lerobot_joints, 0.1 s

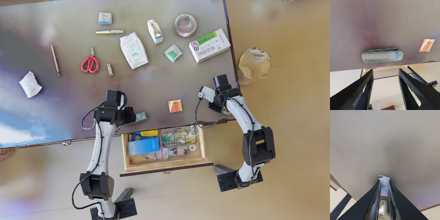R joints 1 116 77 -47 -6 -48, 383 -286 14, 8 10 -99, 76 -65 -1, 20. L joints -19 124 110 -71 14 -20, 402 129 100, -1 -25 -97, 0 -97 25, 54. Camera 248 -3 1233, 13 -3 -99, -25 -97 0
{"right_j1.pos": 1.2, "right_j2.pos": 116.0, "right_j3.pos": 77.4, "right_j4.pos": -46.9, "right_j5.pos": -5.6, "right_j6.pos": -48.4, "right_grip.pos": 20, "left_j1.pos": -18.9, "left_j2.pos": 124.2, "left_j3.pos": 109.5, "left_j4.pos": -70.9, "left_j5.pos": 14.0, "left_j6.pos": -19.6, "left_grip.pos": 55}

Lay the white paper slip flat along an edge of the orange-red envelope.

{"right_j1.pos": 2.7, "right_j2.pos": 113.6, "right_j3.pos": 79.7, "right_j4.pos": -51.5, "right_j5.pos": -5.3, "right_j6.pos": -44.0, "right_grip.pos": 16, "left_j1.pos": -18.9, "left_j2.pos": 124.2, "left_j3.pos": 109.5, "left_j4.pos": -70.9, "left_j5.pos": 14.0, "left_j6.pos": -19.6, "left_grip.pos": 56}
